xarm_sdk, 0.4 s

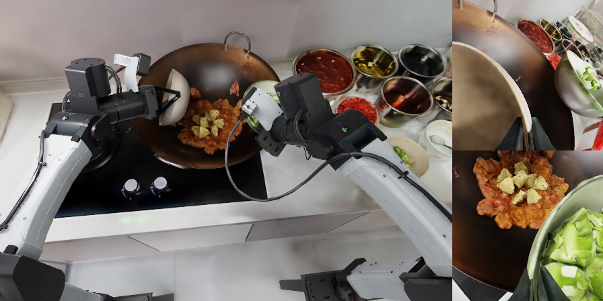R 361 -108 265, 56 36 -75, 71 -66 22, 6. L 451 85 301, 46 -82 -35, -59 -58 57, 7. Camera 45 3 783, 45 -5 -89, -11 -99 0
right.set_servo_cartesian([361.0, -108.3, 265.0, 163.3, -38.9, 57.8])
right.set_gripper_position(56)
left.set_servo_cartesian([450.7, 85.1, 301.2, 121.7, -48.1, 4.7])
left.set_gripper_position(59)

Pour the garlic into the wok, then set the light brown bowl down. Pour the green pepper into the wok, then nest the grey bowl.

right.set_servo_cartesian([397.3, -62.3, 290.7, 164.7, -45.3, 49.9])
right.set_gripper_position(0)
left.set_servo_cartesian([412.2, 107.8, 306.8, 136.3, -53.2, -12.3])
left.set_gripper_position(0)
